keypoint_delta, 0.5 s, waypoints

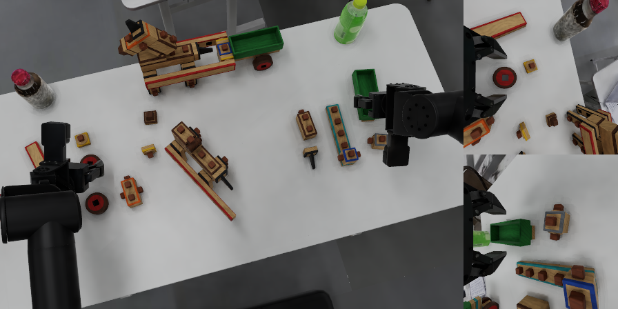R 345 979 423, -3 87 50, -100 0 -6, 70. L -348 992 260, 3 86 50, 100 0 -6, 69. Camera 1045, 0 96 28, 100 0 0

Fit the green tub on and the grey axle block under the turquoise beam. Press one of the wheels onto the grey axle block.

R499506505504499502495499501 L501509503505499500496500500
